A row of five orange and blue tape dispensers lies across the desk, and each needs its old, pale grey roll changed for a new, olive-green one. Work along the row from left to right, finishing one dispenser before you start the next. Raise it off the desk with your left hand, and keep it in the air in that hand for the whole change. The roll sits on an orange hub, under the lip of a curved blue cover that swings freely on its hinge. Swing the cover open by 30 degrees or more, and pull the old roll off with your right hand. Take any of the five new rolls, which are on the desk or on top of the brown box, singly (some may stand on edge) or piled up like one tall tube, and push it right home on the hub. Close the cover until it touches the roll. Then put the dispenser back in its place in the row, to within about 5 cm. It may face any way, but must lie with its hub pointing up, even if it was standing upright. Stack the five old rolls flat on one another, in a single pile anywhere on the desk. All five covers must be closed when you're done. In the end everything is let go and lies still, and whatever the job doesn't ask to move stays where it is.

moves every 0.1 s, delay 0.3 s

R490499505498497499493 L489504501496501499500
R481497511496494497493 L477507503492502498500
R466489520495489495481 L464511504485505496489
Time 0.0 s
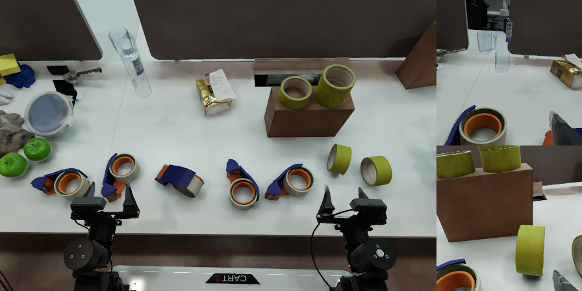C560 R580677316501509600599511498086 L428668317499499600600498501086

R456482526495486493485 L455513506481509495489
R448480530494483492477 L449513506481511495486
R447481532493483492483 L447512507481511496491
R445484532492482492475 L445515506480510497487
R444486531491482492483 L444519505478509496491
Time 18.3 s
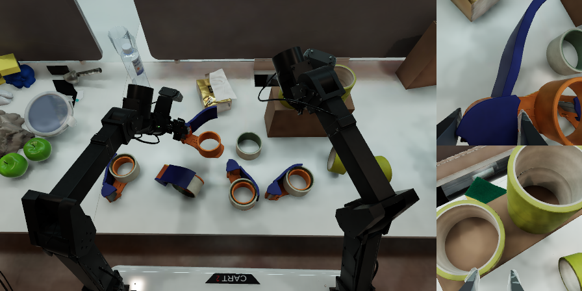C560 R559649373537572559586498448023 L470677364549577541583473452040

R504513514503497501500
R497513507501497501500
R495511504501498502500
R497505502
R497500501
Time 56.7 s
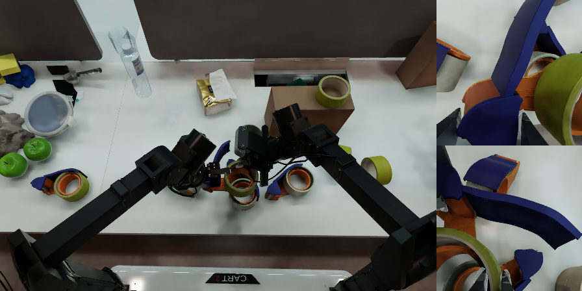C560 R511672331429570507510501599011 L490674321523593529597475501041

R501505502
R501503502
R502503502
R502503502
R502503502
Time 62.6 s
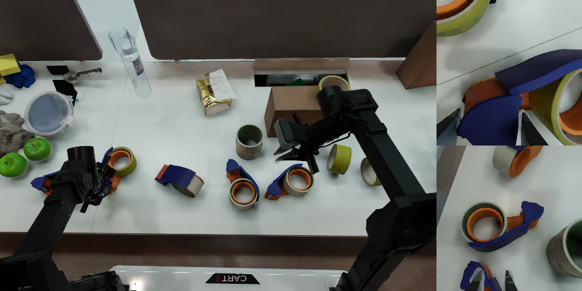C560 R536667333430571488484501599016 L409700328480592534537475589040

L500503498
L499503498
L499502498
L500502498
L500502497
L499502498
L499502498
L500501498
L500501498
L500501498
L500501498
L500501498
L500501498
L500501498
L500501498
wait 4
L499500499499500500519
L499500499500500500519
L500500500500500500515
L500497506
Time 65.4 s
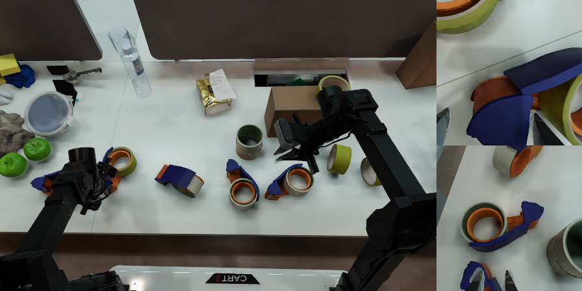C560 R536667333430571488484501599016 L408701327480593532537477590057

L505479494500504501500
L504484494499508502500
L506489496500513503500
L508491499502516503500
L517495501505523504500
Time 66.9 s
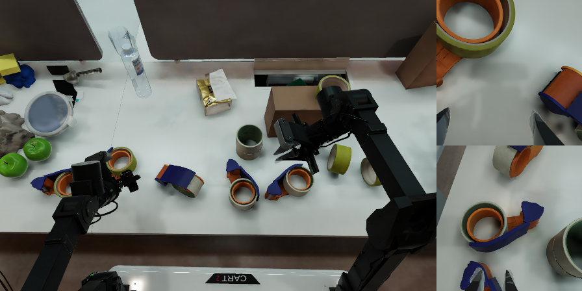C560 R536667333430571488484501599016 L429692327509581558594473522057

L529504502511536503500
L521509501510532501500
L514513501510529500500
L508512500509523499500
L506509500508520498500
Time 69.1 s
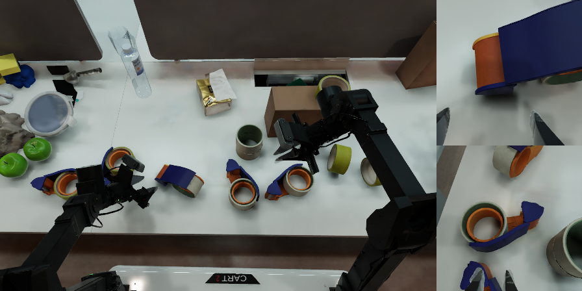C560 R536667333430571488484501599016 L445700328554567551578482440057

L505512512
L505511510
L504511509
L501507506
L498504504
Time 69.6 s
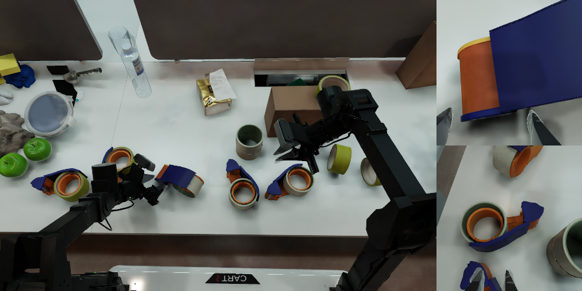C560 R536667333430571488484501599016 L450707333556566550577482438054

L497502503501498501460
L497502502500498501460
L497502501500498501460
L497502501500498500461
L497502501500499501461
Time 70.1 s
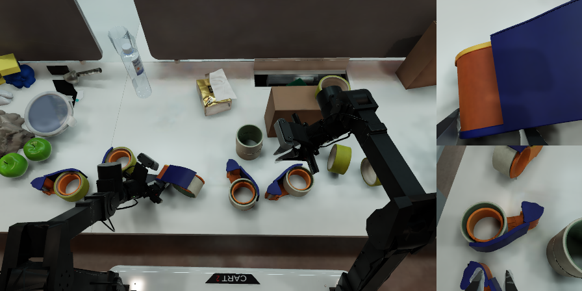C560 R536667333430571488484501599016 L451709334555566551577483438040

L498492501
L498483501
L502482498495498499490
L508484495491497496490
L515484488480494492490
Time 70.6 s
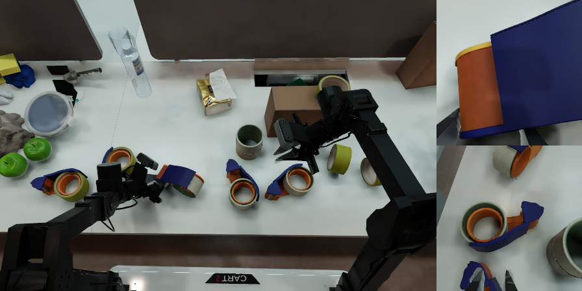C560 R536667333430571488484501599016 L451708334554567551578483440040

L520480483471492490490
L523478480466490489490
L524479477463489488490
L524480475461488488490
L525478474461488487490
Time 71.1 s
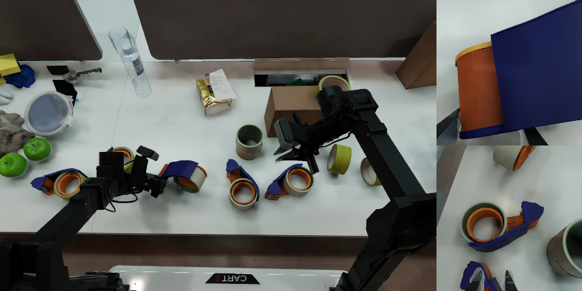C560 R536667333430571488484501599016 L456699330554577533582461458040

L527475474461488486490
L527475474461488486490
L527473474461488485490
L528472474461488485490
L528471475461488485490
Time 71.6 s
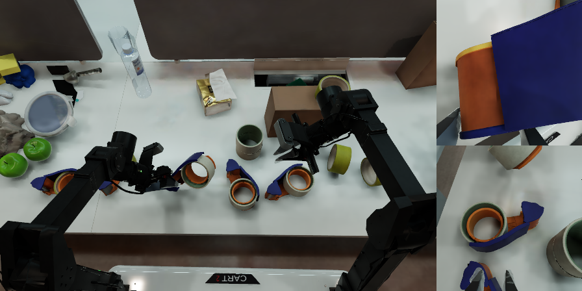C560 R536667333430571488484501599016 L465691321562578498578438507040

L528470476461488485490
L527468477460487485490
L526467478460487485490
L526466479461487485490
L525466480461487485490
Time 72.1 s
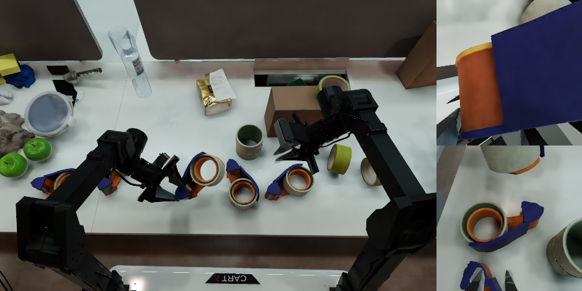C560 R536667333430571488484501599016 L476681312577557471562446556040

L520470483466488487490
L516473487472490488490
L509480493485495492490
L504485497495498494490
L509492497505507502490
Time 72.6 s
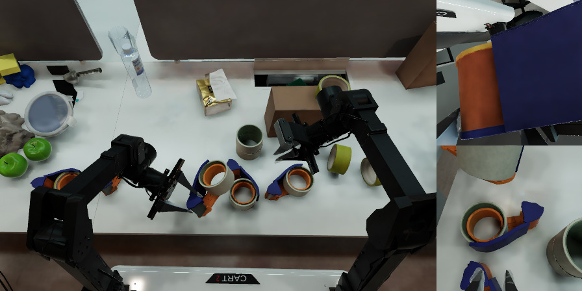C560 R536667333430571488484501599016 L485672303589527462544475586040

L515496495511514509490
L522502492515520516490
L524505491515522521490
L525506491515523522490
L524506490514522523490
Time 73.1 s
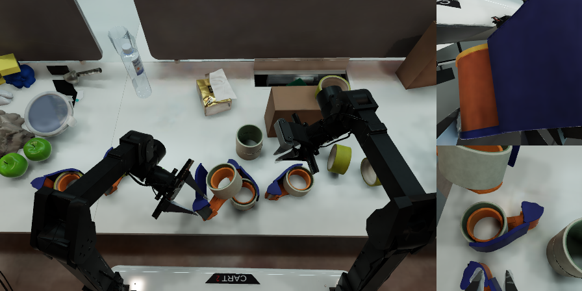C560 R536667333430571488484501599016 L489670301581536454557472577040

R490500492499497500500 L517504491510517518490
R479501483500494500500 L511502492506512514490
R463502470500489500500 L503499494502505508490
R454502464500486500500 L500497495499501503490
R460502470499488499500 L499495496
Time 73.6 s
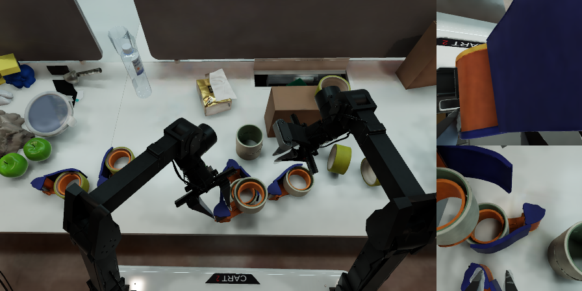C560 R533667330431571485480501598016 L501675298542572445589481542040

R472503478499492499500 L500494496
R487503490500497499500 L500494496
R496502498 L500495496
L500495497
L501496498
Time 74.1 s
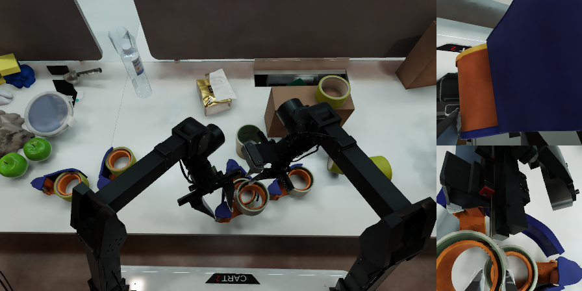C560 R517667318434570473464502593016 L501675298538574445590484541040

L502497498
L501498499
hold
hold
hold
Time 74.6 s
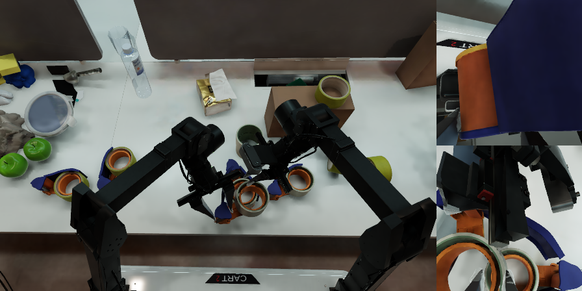C560 R517667318434571473464502593016 L501674297539573444590485542040

hold
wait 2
R497508501500501501500
R495515502
R495517502
R497514501
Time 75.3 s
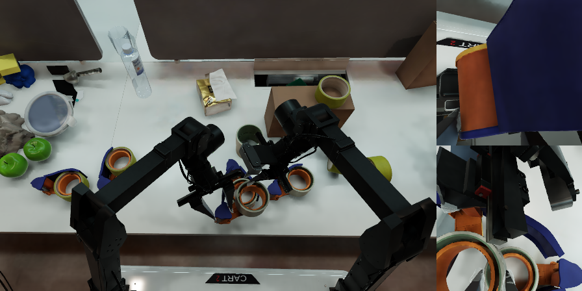C560 R517668318435571474464501593016 L501674297539573444589484542040

R498514500
R499514500
R499509500
R499504500
R500503500500501501485
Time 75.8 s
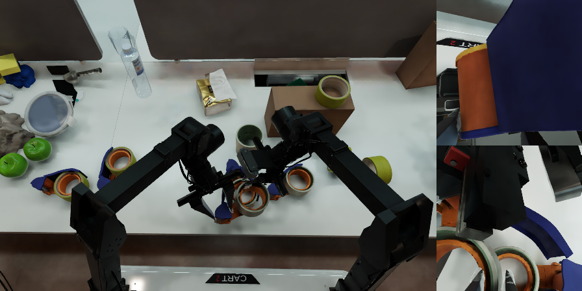C560 R516675318434571475465501594016 L501674297539573444589484542040

R500503499500500501485
R501502500500500500494
R501502500500500499494
R501502500500500499494
R501494500
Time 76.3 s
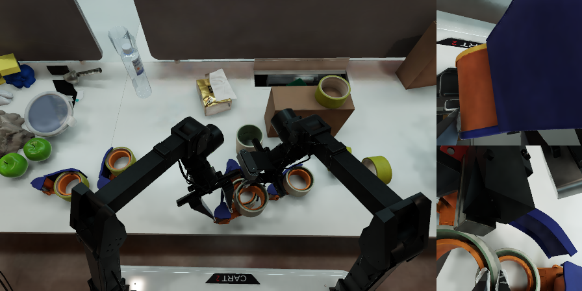C560 R515676318433570475465501594007 L501674297539573444589486543040

R501486500
R501479500
R499475499
R498476498
R498479498
R498487498
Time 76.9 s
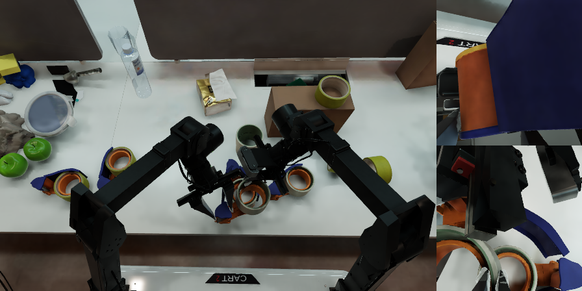C560 R516671319435572475465501594007 L501674298540573444589484542040

R498494498
R506496501
R515495505
R519494506
R519494505499499503494
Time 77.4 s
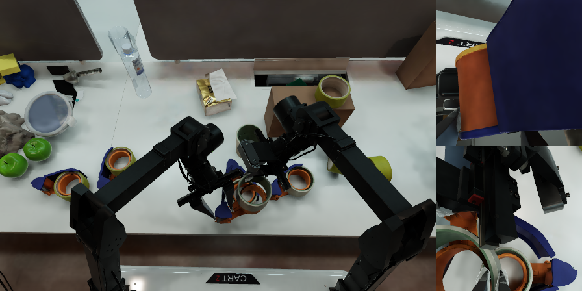C560 R516665319435572476465500594007 L501674297540573444589484542040

R510491503499502503494
R502488501499506503494
R498486510499514503494
R499485521499522503494
R500488534499528503494
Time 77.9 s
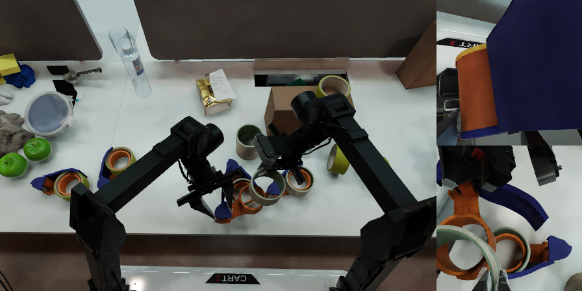C560 R525664323434572478469501595007 L501674298539573444589484542040

R502491541499532502494
R503493545499534502494
R503492547500535502494
R503492547500535502494
R504493547500535502494
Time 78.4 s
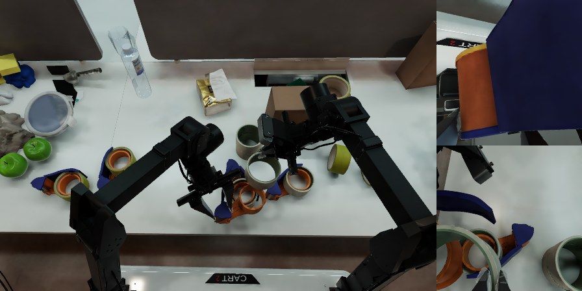C560 R525661335430572503505501600007 L501674297539573444589484542040

R504496545500534502494
R503498543501534502494
R502504540501534502494
R503506537501534502494
R502514528501533502494
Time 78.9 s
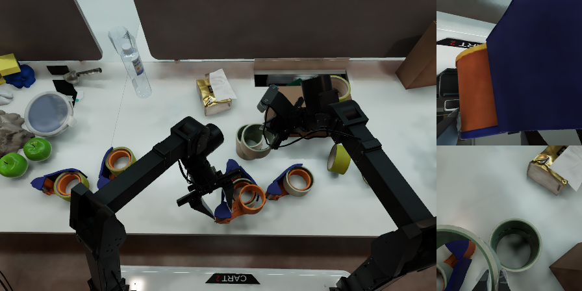C560 R528660356443573538556501583007 L501674297539573444589484542040

R502520520502533502494
R501518512502526502494
R500513509503519502494
R500503507503510503494
R499497505503505502494
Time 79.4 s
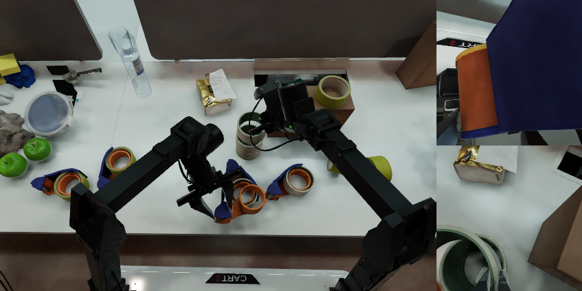C560 R530671367473575561591499542007 L501674297539573444589484542040

R498494505503502502494
R498494504503501502494
R497495503
R497495503
R498495502
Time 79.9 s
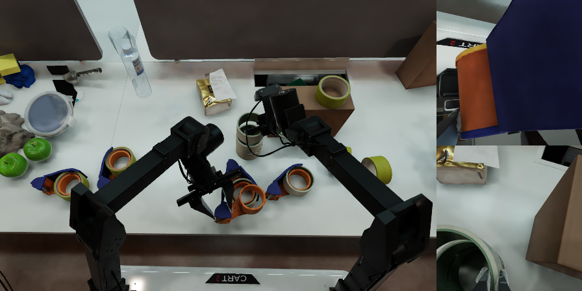C560 R530673368478574564594500533007 L501674297539573444589484542040

R499496501
R499497501
R499498501
hold
hold
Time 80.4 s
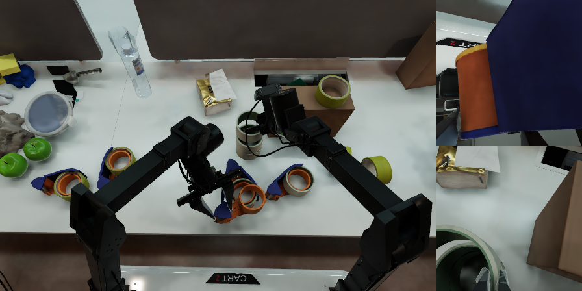C560 R530672369477573565594500533007 L501674297539573444589484542040

R501505499497500499494
R502511497494500499494
R502516497494500499494
R502519497494500499494
R501517498496500499494
R501516498
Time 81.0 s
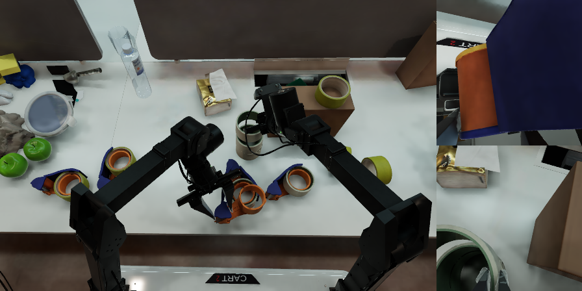C560 R530674368478574563594501533007 L501674297539573444589484542040

R501512500
R501507501
R501505501
R501505500
R501505500499500500517
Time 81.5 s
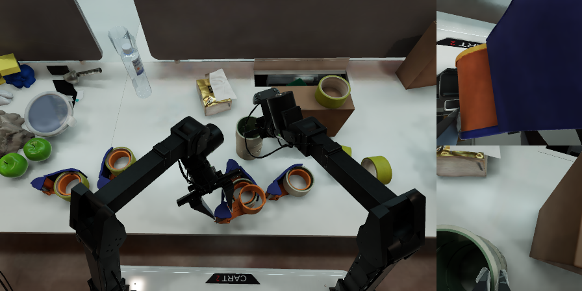C560 R530677368478576561594501533007 L501674297539573444589484542040

R501504500499500500517
R501503500500500500512
R501502499
hold
hold
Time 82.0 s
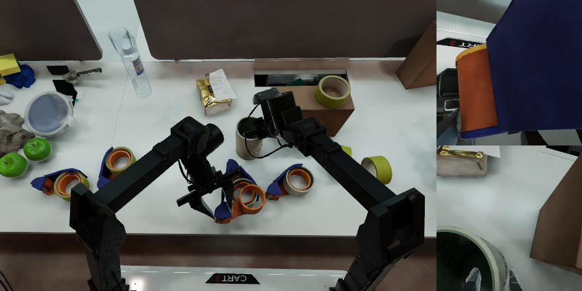C560 R530678368478576561594501533022 L501674297539573444589484542040

hold
R500490500
R500481500
R506467498
R513460496
R533461490501500500500
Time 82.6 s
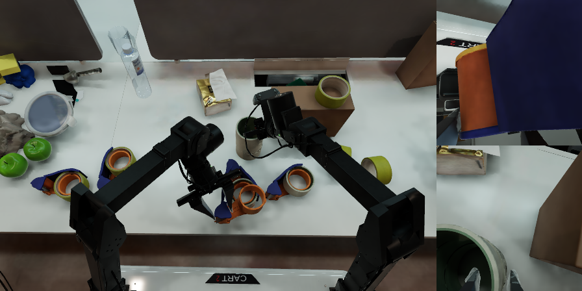C560 R530676368478576561594501533022 L501674297539573444589484542040

R548467486
R558477486
R559484488500498499500
R559488498501497499500
R558487507501497499500
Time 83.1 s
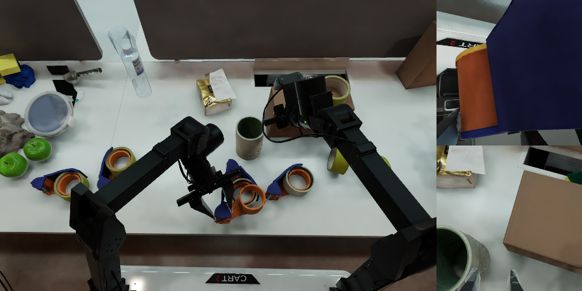C560 R547658365478574563595502531022 L501674297539573444589484542040

R555485517501497499500
R552486523501497500500
R548489526500497500500
R545489527
R532493520500497500500
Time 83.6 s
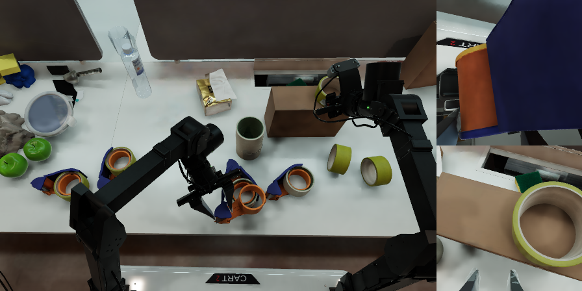C560 R574651370478573565595501531022 L501674297539573444589484542040

R520497513499497501500
R506498506499497501500
hold
R497501498
R497501499
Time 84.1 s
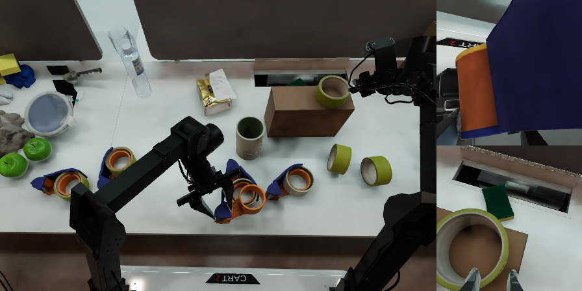C560 R592647381478572566595501531022 L501674297539573444589484542040

R498501499
R498501499
hold
hold
hold
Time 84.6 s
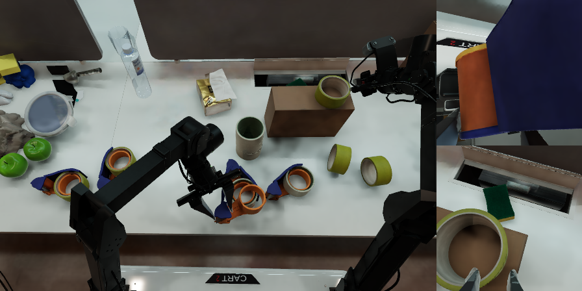C560 R592647381476572565595501533022 L501674297539573444589484542040

R498506506
R498511513501500499500
R497518521
R498521525503501498500
R500519519502502498500
R502514512502502498500
R503510506
